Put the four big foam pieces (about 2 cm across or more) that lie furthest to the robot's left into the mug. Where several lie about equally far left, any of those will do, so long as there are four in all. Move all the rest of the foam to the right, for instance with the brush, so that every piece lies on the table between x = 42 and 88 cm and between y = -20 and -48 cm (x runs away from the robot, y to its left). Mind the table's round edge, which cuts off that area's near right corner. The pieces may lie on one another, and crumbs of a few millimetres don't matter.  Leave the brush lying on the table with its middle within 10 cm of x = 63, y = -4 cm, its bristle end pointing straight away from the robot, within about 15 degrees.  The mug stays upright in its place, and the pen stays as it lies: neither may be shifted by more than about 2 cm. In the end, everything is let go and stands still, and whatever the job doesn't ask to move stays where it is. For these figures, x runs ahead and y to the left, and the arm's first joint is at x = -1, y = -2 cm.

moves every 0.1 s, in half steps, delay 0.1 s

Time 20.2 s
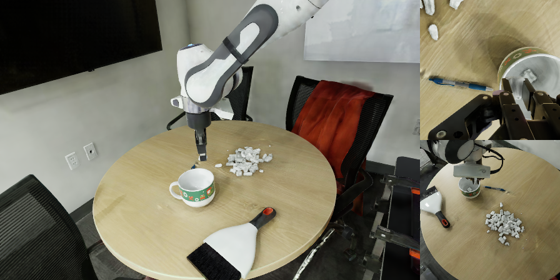C529 R485611419497600500504500400019e579491368

R442574448502496495490
R465596486
R480604509
R486594522
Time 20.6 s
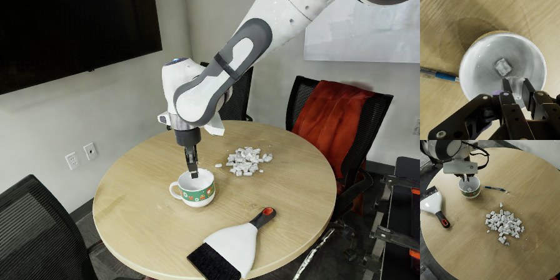C529 R478619404500600499511499401019e574496363

R488582526
R489562523
R490548520
R489532519
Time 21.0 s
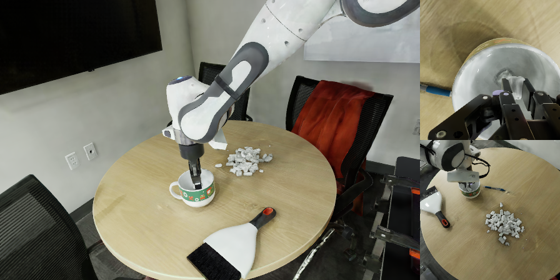C529 R479629405500600499510499401019e572502365

R486522518
R484516518503504501514
R484514518503504501512
R484514518503504501512
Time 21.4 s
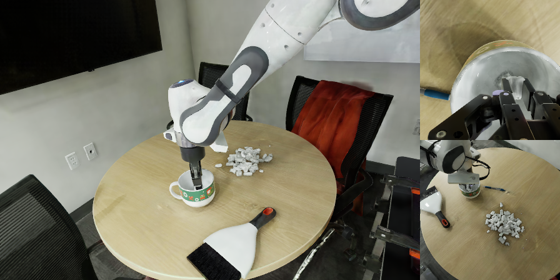C529 R479631405500600499510499401022e572504365

R486514518503504501506
R487514515
R487510510
R489502505
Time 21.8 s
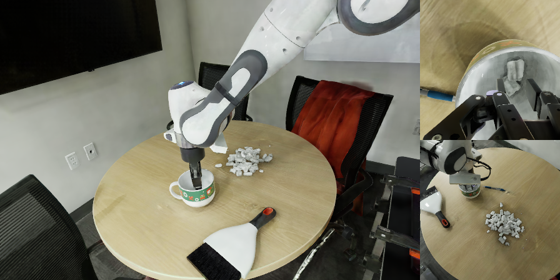C529 R479633407500600500509500400031e571505366

R492498502
R497494499
R501494497
R505496496
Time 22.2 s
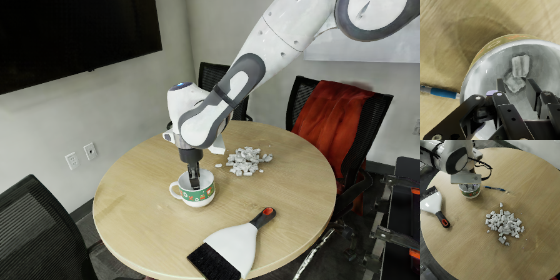C529 R477634408499600500508500400031e571507366

R505498496
R507498497
R507498497
R507498497
R505498497
R505498497
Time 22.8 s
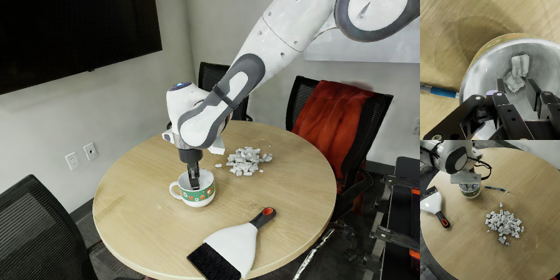C529 R477633408499600501508501400031e571507365

R504496498
R503496496
R503496496
R503496496
R503496496
R503496496
R503496496
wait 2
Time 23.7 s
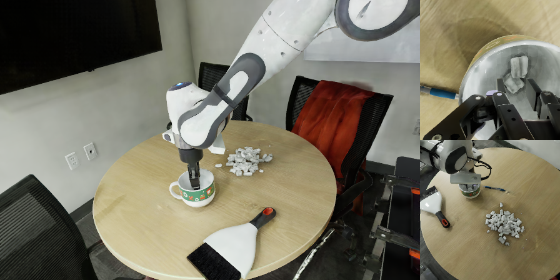C529 R477633407500600500508501400031e571507365

hold
hold
hold
hold
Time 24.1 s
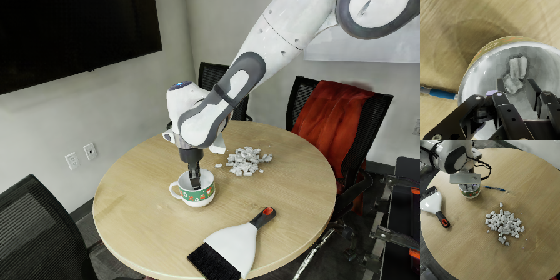C529 R478633407500600500508500400031e571506365

hold
R504480498
R509460496
R513418500
R520382504
R542388529500472500515
R566408551499442498515
